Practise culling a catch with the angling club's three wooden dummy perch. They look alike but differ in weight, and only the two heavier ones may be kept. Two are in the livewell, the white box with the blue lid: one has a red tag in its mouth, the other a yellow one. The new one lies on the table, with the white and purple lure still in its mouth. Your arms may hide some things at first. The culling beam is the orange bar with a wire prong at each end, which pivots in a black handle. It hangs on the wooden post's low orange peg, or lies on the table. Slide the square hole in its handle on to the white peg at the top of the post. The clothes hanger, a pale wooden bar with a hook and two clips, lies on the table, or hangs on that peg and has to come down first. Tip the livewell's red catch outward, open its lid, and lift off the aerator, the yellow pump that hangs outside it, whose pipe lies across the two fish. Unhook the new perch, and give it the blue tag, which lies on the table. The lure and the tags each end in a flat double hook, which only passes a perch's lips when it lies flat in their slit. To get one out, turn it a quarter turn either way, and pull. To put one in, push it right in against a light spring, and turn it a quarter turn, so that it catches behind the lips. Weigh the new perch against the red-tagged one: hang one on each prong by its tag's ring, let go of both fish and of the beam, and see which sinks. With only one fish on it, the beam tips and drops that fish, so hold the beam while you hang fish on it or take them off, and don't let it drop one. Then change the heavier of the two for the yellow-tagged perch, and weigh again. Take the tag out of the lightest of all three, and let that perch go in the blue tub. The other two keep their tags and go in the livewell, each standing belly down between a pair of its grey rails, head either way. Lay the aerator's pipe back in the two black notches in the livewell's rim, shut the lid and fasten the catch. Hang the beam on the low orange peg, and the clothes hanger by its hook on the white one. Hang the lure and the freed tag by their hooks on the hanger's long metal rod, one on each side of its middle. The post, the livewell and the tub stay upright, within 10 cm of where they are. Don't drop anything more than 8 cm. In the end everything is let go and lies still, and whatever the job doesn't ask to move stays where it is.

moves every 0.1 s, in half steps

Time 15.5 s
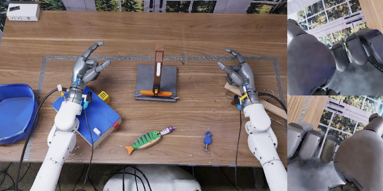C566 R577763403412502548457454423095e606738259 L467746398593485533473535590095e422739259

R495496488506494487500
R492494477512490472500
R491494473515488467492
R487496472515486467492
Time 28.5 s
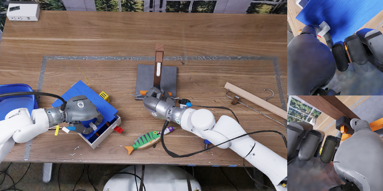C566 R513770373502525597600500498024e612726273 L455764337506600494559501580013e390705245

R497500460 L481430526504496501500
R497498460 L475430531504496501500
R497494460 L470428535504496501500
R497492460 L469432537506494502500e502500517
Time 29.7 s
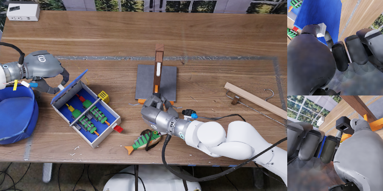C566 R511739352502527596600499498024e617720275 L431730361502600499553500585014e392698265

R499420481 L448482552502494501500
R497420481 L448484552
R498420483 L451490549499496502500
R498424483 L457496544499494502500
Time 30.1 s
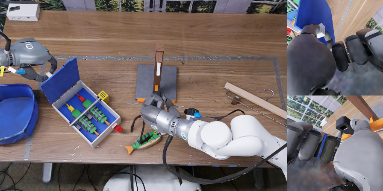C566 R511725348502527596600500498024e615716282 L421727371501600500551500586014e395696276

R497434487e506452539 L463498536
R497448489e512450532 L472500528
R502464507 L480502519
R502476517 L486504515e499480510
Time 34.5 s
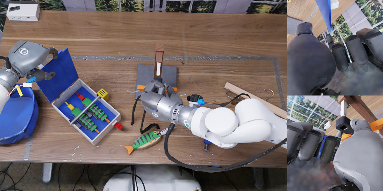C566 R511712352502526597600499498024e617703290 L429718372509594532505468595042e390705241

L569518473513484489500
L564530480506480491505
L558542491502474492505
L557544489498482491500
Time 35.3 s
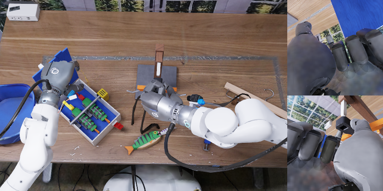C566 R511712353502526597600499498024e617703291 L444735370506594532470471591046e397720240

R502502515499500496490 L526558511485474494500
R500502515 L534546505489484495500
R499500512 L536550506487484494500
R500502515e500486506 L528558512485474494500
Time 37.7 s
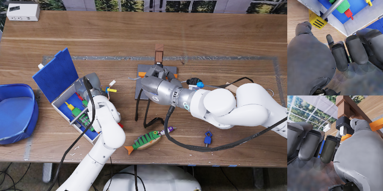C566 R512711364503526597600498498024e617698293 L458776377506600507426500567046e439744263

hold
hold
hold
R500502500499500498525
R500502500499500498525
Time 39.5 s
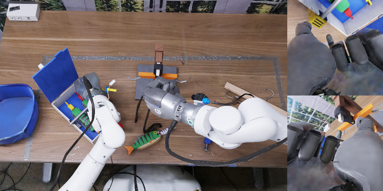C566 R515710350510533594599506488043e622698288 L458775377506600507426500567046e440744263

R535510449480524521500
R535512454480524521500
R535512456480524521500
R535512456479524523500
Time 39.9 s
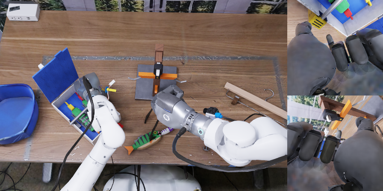C566 R522711341519549585593519469043e629698277 L458776377506600507426500567046e441745262

R536512460479524523500
R539514465480524521500
R539516469480524521500e518520428
R539518478479524523505e505544429
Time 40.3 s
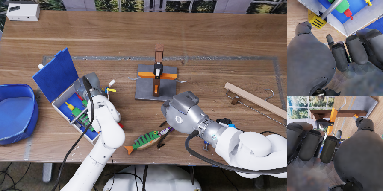C566 R529713335523564574583527451044e634699263 L458776377506600507426500567046e441745262

R539520486478524527505 Le512504495
R545522496479524525500 Le512504495
R547526502479526525500
R549528511478526527500
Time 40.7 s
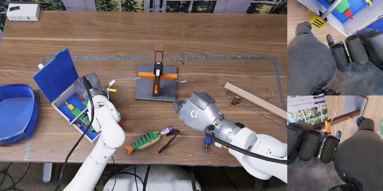C566 R537717335521577560567533434047e632710250 L458775377506600507426500567046e442745261

R549530518478524527500
R552532529478524527500
R551532535480524528500
R552532537480524528500 L501524502
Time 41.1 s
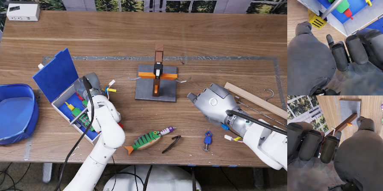C566 R547722340514588546549534420047e629718242 L458776377506600507426499567046e442745261

R550534537480522528500 L503546503
R548530536482522526500 L504552499
R542526530483518522500 L504536499
R531520523487514517500 L504524499
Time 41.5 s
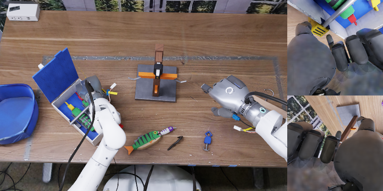C566 R556728347504594534532531410047e626723238 L458783378506600507426499567046e444746260

R519512515493508511500 L504514499
R514510510494506509500 L502508499
R514510510493508511500 L502504499
R515510512494508509500 L502504499
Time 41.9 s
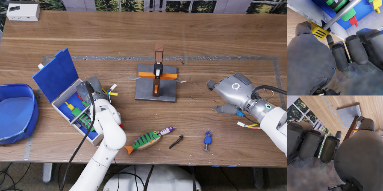C566 R559730349500596530525529408047e625724238 L458785378506600507426500567046e444746259

R512510509494506507500 L502504499
R510508509496506507500 L504502501
R510506509496506507500 L504502501
R510508509496504507500
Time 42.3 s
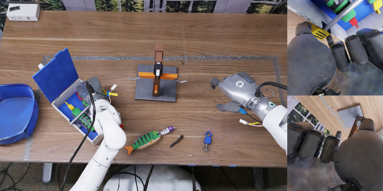C566 R561731351497596527520527406047e624725237 L458785378506600507426500567046e445746259

R511508507494504507500 L502500501
R505504504 L502500501499502498460
L502500501499502498460
L500498500500500500470
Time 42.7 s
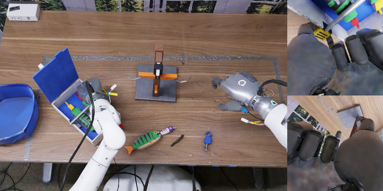C566 R562732352495597525518526405047e624725238 L459786378507600506426501567032e444746259

L500498500500500500470
L500498500500500500470
hold
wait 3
L500468500
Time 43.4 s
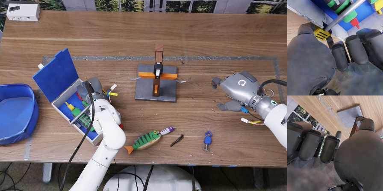C566 R562732352495597525518525405047e624725238 L459785377507600505426501567032e444746260

L500436500
L500412506
L500410508
L489414487508504500490
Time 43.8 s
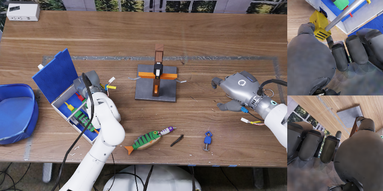C566 R562732352495597525518525405047e624725238 L458770377507600506426501568032e440744262

L478416467515508500490
L459426437521512499490
L454432419526516497490e422500375
L446434411528518497490e420486352
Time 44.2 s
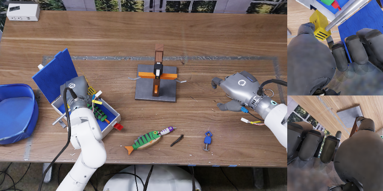C566 R562732352495597525518525405047e624725238 L451756365509598520433491574032e428743246

L444432410527516499490
L443448422518510501490
L448468432512506501490
L448476440510504501490
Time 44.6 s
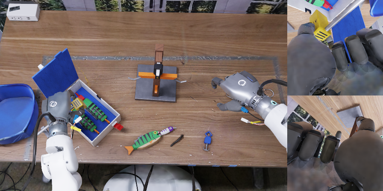C566 R562732352495597525518525405047e624725238 L442748350512594530440483578032e417737221

L463484461506502500490
L458510472496494501490
L455534475487490501490
L450548472483488502490
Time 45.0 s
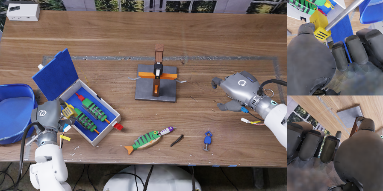C566 R562732352495597525518525405047e624725238 L434751344511596527437486576032e416733212

L465530482489492501490
L469536492487492503490
L467552493483488502490
L464562494479484502490
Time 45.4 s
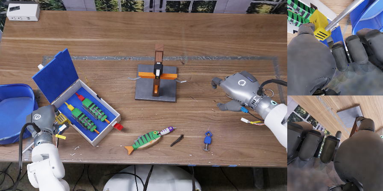C566 R562732352495597525518525405047e624725238 L427761341508598516431494572032e415733214

L472566495481488501490
L477566500485490500490
L480562497487492501490
L490556499494496500490
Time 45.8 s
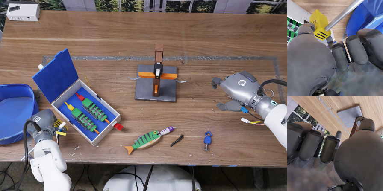C566 R562732352495597525518525405048e624725238 L422773340507600507427500568032e415735217

L496550501
L501548498498498499490
L501538496
L501528498
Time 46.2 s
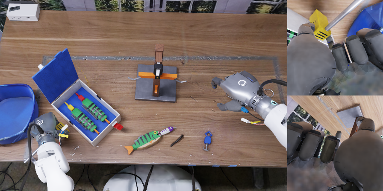C566 R562732352495597525518525405048e624725238 L422780340506600507426500567032e418736216

L500522500
L501522498
L502520499
L502518499
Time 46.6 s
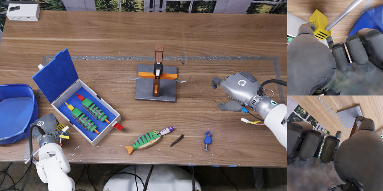C566 R562732352495597525518525405048e624725238 L422784340506600507426500567032e419737216

L502518499
L501520498
L501514498
L502508499
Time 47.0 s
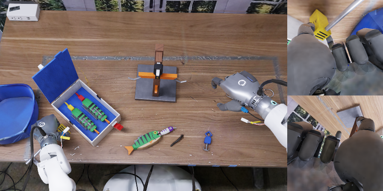C566 R562732352495597525518525405048e624725238 L422786340506600507426500567032e420737215

L502504499
L502504499
L502504499
L502504499
L501504498
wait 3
L501502498498500499520
L501502498498500499520
L500500500500500500518
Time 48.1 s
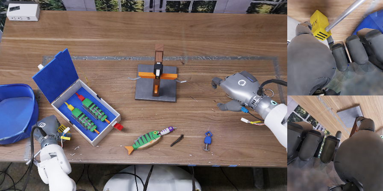C566 R562732352495597525518525405048e624725238 L422787340507600506426501567046e420737215

hold
hold
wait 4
L500470500
L500440500
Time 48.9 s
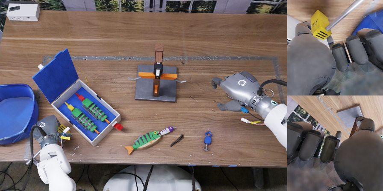C566 R562732352495597525518525405048e624725238 L422784339507600505426502567048e419737215

L498442506
R479520494498496499500 L498452506505512504500
R456538486494492500500 L501458498505524504500
R445546481492490500500 L493454496507524506500
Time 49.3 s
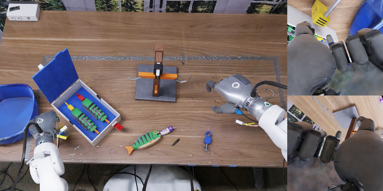C566 R557737350494597522521523405048e623726238 L423775340506600507434499575048e414732213

R445544481492492500506 L489458495509522506500
R443546480492492500506 L493464494509524506500
R443546480492490500500 L492468492506524508500
R445546481494490500500 L489468493506524508500
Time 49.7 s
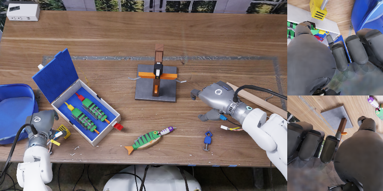C566 R546746347493598516527517405052e622728240 L423769339504599511448493585048e410726206

R447546483492490500500 L491466495507526506500
R447546481492490500500 L489468495507524506500
R447546483492492500507 L487470494506524508500
R445548483492492500507 L489470493506524508500
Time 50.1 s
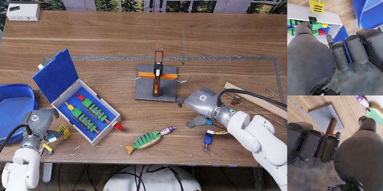C566 R536755343492599510532512406057e619730243 L424763338504599515466487593048e406719202

R445546481492490500500 L489470495507522506500
R445546481492490500500 L489472495507524506500
R445546483492492500500 L489472495507526506500
R447546483492492500500 L487472494504524507500
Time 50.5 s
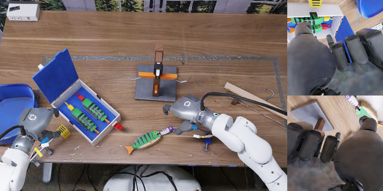C566 R525764340492600504537507408058e615734247 L424757336504598519484482597048e403714201

R447546481492490500500 L487470494504522507500
R447546481492490500500 L491470495507524506500
R450542484494492500500 L490474497507522506500
R468526489496494501500 L490484499503512503500
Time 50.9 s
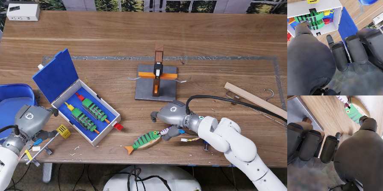C566 R516772337492600498543502410058e610737250 L423752335504597522500478597048e400710202

R481526493 L492486500503510503500
R488530497 L497486497503512503500
R489532495 L494486498503512503500
R491528494498498499500 L494488498501508502500
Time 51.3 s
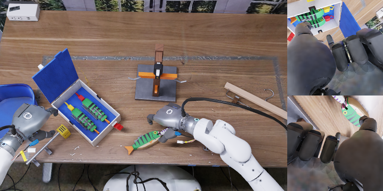C566 R513777336491600498543502410058e609738250 L423749335504597524508476597048e398708203

R493522494 L496490501501506502500
R495518496 L498492501501506502500
R494516498 L496492501501506502500
R495516496 L496490501502506501500
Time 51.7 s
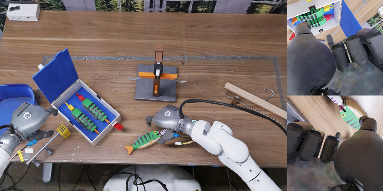C566 R512781336491600497544501410058e608738250 L423748334504597524513475596048e397707204

R495516496498498499500 L498490501502506501500
R495514496 L498494501
R498506499 L498494501
L498496501
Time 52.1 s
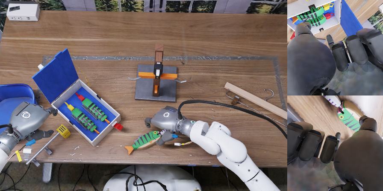C566 R512783335492600496544500410058e607739250 L423747334505597525515475596048e396707205

hold
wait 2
R501520502
R501536502500498500500
R504536501
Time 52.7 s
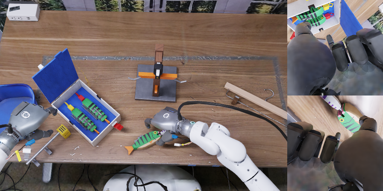C566 R512787336491600496545501411058e607739250 L422747334505597525515475596048e396707205

R502530501
R499526502
R499526498
R499516498
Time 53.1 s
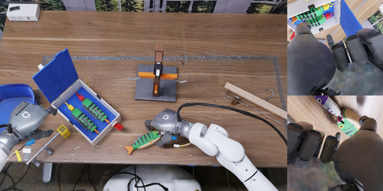C566 R512791336491600496545501411058e607739250 L422747335505597525515475596048e396707205

R499514498
R499516498
R499518498
R499518498
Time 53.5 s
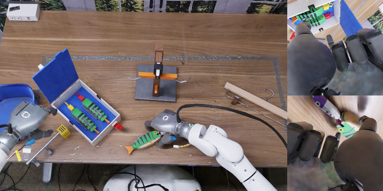C566 R512794336491600496545501411058e606739250 L422747335505597525515475596048e396707205

R499512498
R499508498
R499504498500498500460
R499504498498498499460
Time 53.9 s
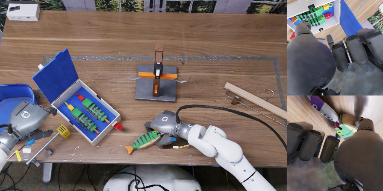C566 R511795336491600496546500411044e606740250 L422747335504597525515475596048e396707205

R500502500498500499460
R500502500500500500460
R501502498500500500460
hold
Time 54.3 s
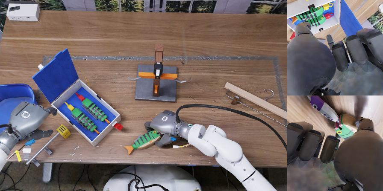C566 R511795336491600496546500411044e606739250 L422747335504597525515475596048e396707205

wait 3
R501462498
R501422498
R490394508515506500490
R484390512525510499490
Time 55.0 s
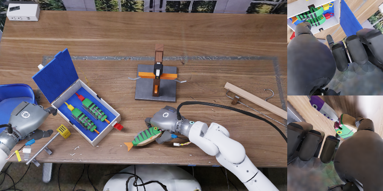C566 R511781336493600501543504410044e607739249 L422747335504597525515475596048e396707205

R475406501532512498490
R471418500534514497490
R468428495534514497490
R466430495534514499490
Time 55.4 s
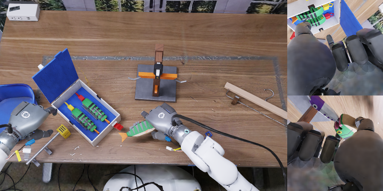C566 R507765338499597526533525409044e603742243 L422747335504597525515475596048e396707205

R466432495534514499490
R464434494534514499490
R460452493535512499490
R459468491535510501490
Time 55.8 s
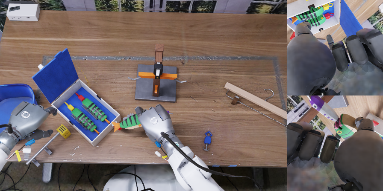C566 R502753339505586551525548416044e595746235 L422747335504597525515475596048e396707205

R458492486533510501490
R458502486535508501490
R457514484535506501490
R458520486534506503490
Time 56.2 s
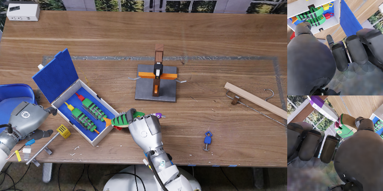C566 R495751338508569572518570431044e587748227 L422747335504597525515475596048e396707205

R461522491534504505490
R464524496533502507490
R470524504534498511490
R473524509534494513490
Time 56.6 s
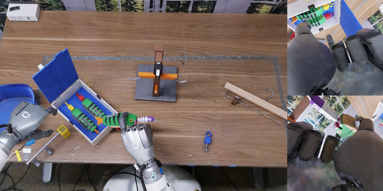C566 R488755338503550587512586450044e580749224 L422747335504597525515475596048e396707205

R485516510519496507490
R489512511517496507490
R488502513522494512490
R490514514520494510490
